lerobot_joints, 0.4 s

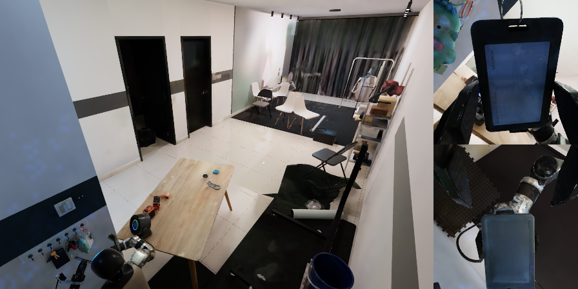R joints -25 -30 -4 6 63 52 60, 287 -65 176, 27 95 17, -70 7 71, 80. L joints -32 5 15 9 -48 47 -58, 327 5 204, 35 -79 50, -76 7 65, 68. Camera -707 241 1369, 44 -76 -47, -86 -50 0
{"right_j1.pos": -25.3, "right_j2.pos": -30.1, "right_j3.pos": -4.5, "right_j4.pos": 6.2, "right_j5.pos": 62.5, "right_j6.pos": 51.7, "right_j7.pos": 60.2, "right_grip.pos": 100, "left_j1.pos": -32.0, "left_j2.pos": 4.9, "left_j3.pos": 14.6, "left_j4.pos": 9.2, "left_j5.pos": -48.0, "left_j6.pos": 47.2, "left_j7.pos": -58.3, "left_grip.pos": 85}

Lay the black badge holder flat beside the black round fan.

{"right_j1.pos": -25.4, "right_j2.pos": -30.2, "right_j3.pos": -4.8, "right_j4.pos": 6.5, "right_j5.pos": 62.6, "right_j6.pos": 51.7, "right_j7.pos": 60.4, "right_grip.pos": 100, "left_j1.pos": -32.6, "left_j2.pos": 4.0, "left_j3.pos": 13.7, "left_j4.pos": 12.0, "left_j5.pos": -49.0, "left_j6.pos": 47.6, "left_j7.pos": -61.1, "left_grip.pos": 33}
